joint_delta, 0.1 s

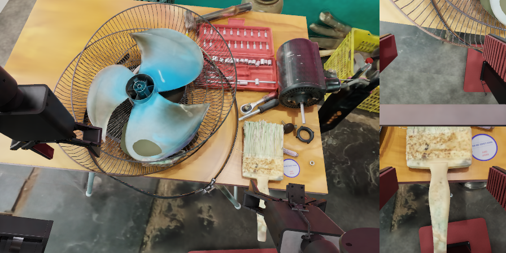R joints -20 110 30 -79 22 116 104, 309 47 71, 53 -9 -84, -14 -99 1, 86. L joints 50 72 -96 -112 -48 143 -50, 375 463 132, -1 -2 -100, 2 -100 2, 86. Camera 204 249 643, 41 -4 -91, -3 -100 3

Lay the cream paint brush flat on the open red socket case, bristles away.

R499501503501502501501500 L500502503500502499498500
